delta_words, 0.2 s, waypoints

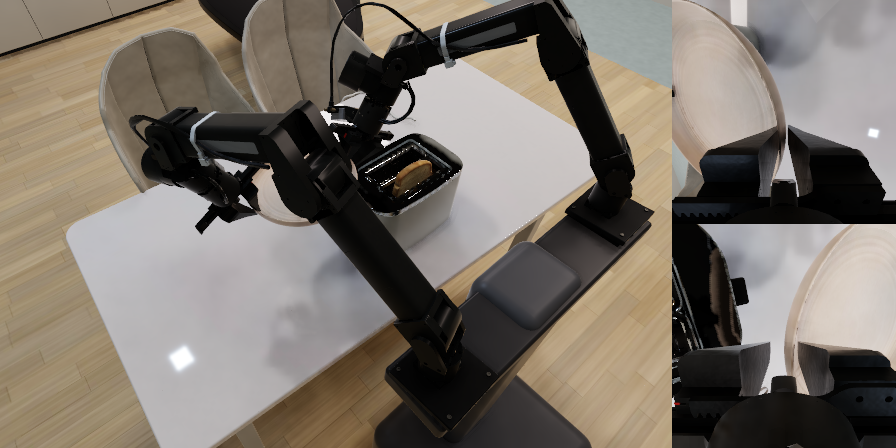R 19 656 698, -42 86 -28, -74 -51 -44, 24. L -159 659 575, 41 86 30, -68 50 -54, 7. Camera 911, -1 77 63, 100 1 0

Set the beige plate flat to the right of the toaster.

R left 2 up 1 away 1 tipaway 1 close 24 L right 0 tipaway 0 close 7
